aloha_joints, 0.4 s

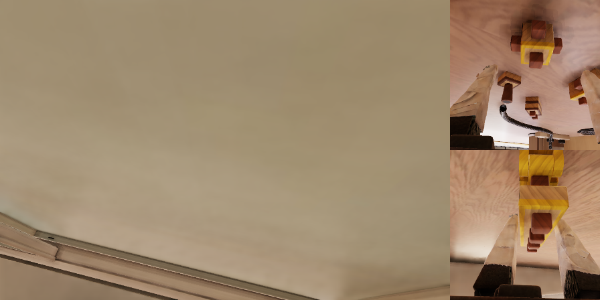R joints 21 125 -38 -29 -29 -15, 65 -279 67, -39 -31 -87, 61 -79 0, 31. L joints 22 123 -29 -59 -1 69, 123 484 66, -16 30 -94, -89 -46 0, 71. Camera 521 97 952, -45 -9 -89, -19 98 0
[0.381, 2.150, -0.506, -1.030, -0.011, 1.210, 0.70, 0.371, 2.183, -0.660, -0.502, -0.503, -0.269, 0.30]

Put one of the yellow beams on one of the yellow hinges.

[0.381, 2.150, -0.506, -1.030, -0.011, 1.210, 0.71, 0.368, 2.190, -0.665, -0.503, -0.499, -0.264, 0.00]
